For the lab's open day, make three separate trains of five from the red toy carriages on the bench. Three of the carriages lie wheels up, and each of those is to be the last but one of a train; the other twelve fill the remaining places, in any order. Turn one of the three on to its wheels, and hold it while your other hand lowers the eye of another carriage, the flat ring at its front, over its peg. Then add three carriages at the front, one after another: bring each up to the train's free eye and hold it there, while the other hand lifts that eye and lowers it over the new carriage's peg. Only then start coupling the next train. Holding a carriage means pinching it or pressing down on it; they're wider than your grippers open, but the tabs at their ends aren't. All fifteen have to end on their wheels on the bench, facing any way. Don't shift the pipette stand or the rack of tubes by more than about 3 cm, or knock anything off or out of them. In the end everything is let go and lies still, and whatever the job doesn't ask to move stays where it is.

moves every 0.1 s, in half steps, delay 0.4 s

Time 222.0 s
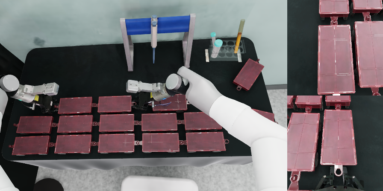C566 R477714329429570501501500600018e570637272 L386716328535594500500500400016e389620262

hold
hold
hold
hold
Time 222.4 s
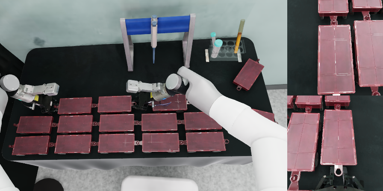C566 R477714329429570501501500600018e570637272 L386716328534594500500500400016e390620262

R500500500500500500514 L500500502500500500516
R500500500500500500514 L500500502500500500516
R500500500500500500512 L500500498500500500514
hold
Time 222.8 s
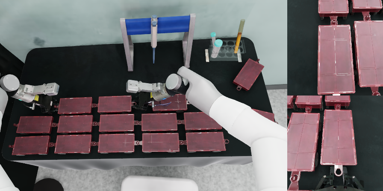C566 R477714329429570501501500600018e570637272 L386716328535594500500500400016e390620262

R506478500 L494478498
R512456499 L490458499
R539450505 L502446502
R558460503 L516446501
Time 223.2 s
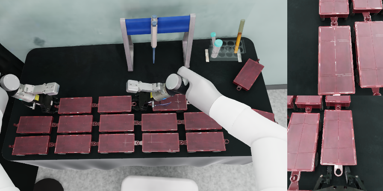C566 R476714329429570501501500600030e571637272 L387715329535594500500501400031e389619262

R556476504502502498500 L520458500
R556488502 L536480501500502502500
R566494501504500500500 L556496500e493472492
R580500502 L574498498500502502500e496472494
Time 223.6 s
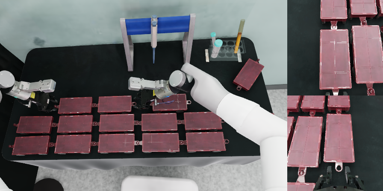C566 R481708329428570500500500600030e576634272 L387708328534594500500500400031e387615260

R550502500 L544496497
R544502501502500500500 L546496496
R552500498 L558500499500500502500
R566502501504502498500 L574500498500502502500
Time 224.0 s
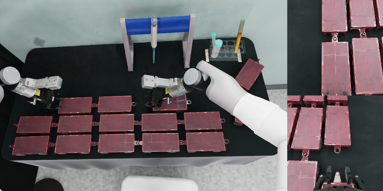C566 R493705329429570502501498600030e586631269 L395704329533594500500500400031e384610257

R556500500 L574498498
R550500500 L576498498500502504500
R546500500502500500500e524504480 L574500500
R546502500e524504480 L578498500
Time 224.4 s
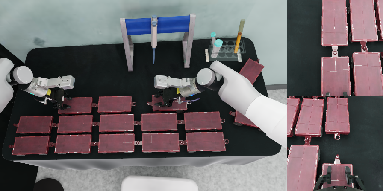C566 R504705329429570503501496600030e592630266 L406704329532595500500500400031e384607257

R542500499502502500500 L578498498500502502500
R542500499504500500500 L576498498
R534500499 L576498500500502502500
R530502500 L576498500
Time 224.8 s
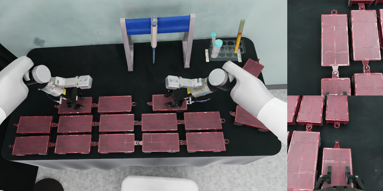C566 R513705329429570504501495600030e598629263 L420704328530596500500500400031e386606259

R526502500502502500500 L578498498500502502500
R526502500 L576498498
R524502498502500498500 L578498498500502502500
R522500498 L576500498
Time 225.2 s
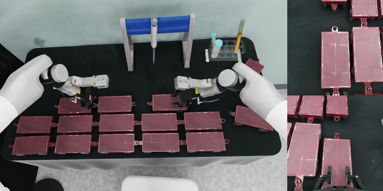C566 R520705329429570505500493600030e601629260 L434704329528596500500500400031e389605263

R522500498502500500500 L578500496500502502500
R522500500 L578500496
R522502500502500500500 L578500496500502502500
R524502498 L576500496
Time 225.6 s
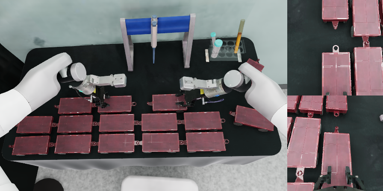C566 R525705329429570507501491600030e603628258 L449704329526597501500501400031e394605268

R526502498502502500500 L576500496500502502500
R522502500 L568500497
R514502499 L546500498500500502500e525516514
R512504499502500498500 L528514500e519522511
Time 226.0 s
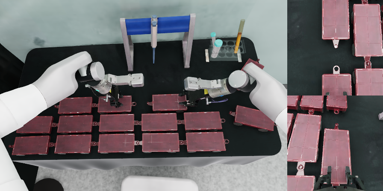C566 R529705329429570508501490599030e605628257 L464704329524597501500501400031e401606273

R514504499 L524526500
R512504499 L520528498
R508504499 L514516497
R512506499502500500500 L506506498
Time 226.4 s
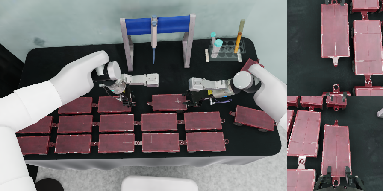C566 R532705329429570509501489599030e606627255 L475704328523597501500501400031e407608277

R518508499
R522508498504502500500
R520508498
R512506497
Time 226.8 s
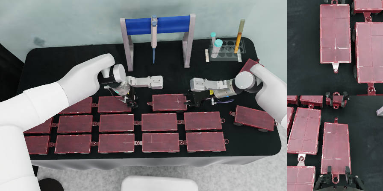C566 R533705329429570509501488599030e607627255 L478708328523597501500501400031e410611278

R512506499
R516506499502500500500
R516508499
R510506499
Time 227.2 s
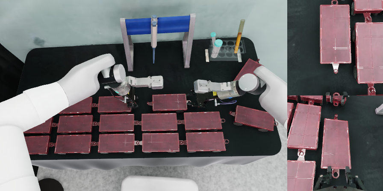C566 R536706329429569511501485599030e608627253 L478708328523597501500501400031e410611278

R506504500
R504502500
R504502500
R504502500
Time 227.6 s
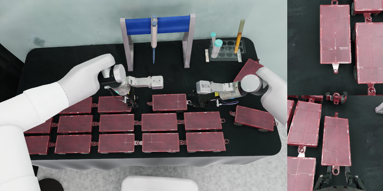C566 R538706329429569512501485599030e608628253 L478708328523597501500501400031e410611278

R504502500
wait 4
R498518500 L500506500
R496532500 L498510500
R490536497 L496512500498502500500
R492520499 L496506502
R494514498 L496508502
R494514500 L496512502
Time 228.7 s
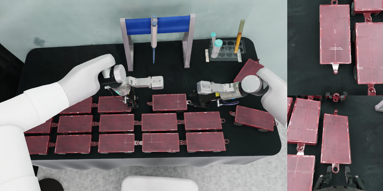C566 R539709329429569512502484599030e608628253 L478709328523597501500501400031e410611278

R492516499 L494514500
R494510500 L494514500
R494502500 L494514502
R496500500 L492516503
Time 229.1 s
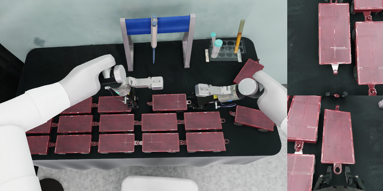C566 R539713329429569512502485599030e606630254 L478710328523597500499500400031e411612279

R496498498 L494516500
R496498498 L494510500
R496498500 L496504502
R498500500 L496500504
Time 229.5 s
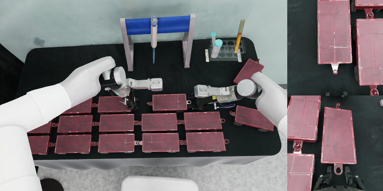C566 R538715329429569512502485599030e606631254 L477713328523597500499500400031e411613279

hold
hold
hold
hold
